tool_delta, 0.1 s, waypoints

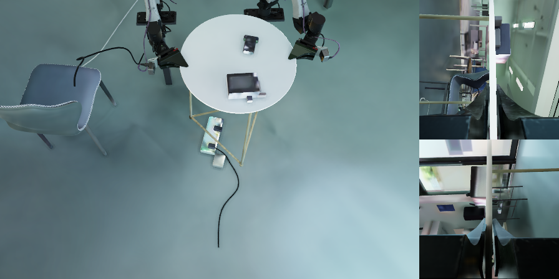R -140 1394 1035, 56 7 -83, -4 100 6, 7. L 325 1408 1078, -46 3 -89, 4 -100 -5, 7. Camera 2195, -2 90 44, 100 2 0

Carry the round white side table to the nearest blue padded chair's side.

R527491462519495496493 L461505522496506507493
